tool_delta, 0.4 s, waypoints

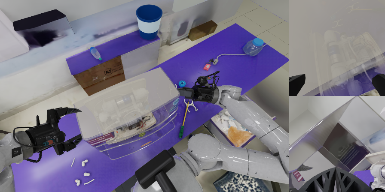R 135 546 300, -99 -10 6, -3 73 68, 0. L -238 507 151, 50 67 55, 14 56 -81, 90. Camera 1018, 0 89 46, 100 0 0

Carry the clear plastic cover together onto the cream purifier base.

R480493521505495500500 L491508488502499499498
